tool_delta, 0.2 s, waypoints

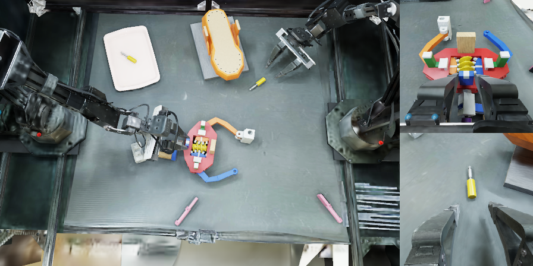R 242 909 474, -69 51 -52, -60 0 80, 38. L -35 872 225, 85 51 -14, -16 0 -99, 21. Camera 937, 1 96 28, 100 -1 0

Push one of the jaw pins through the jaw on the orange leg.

R503496502501501501499 L500500500500500500479
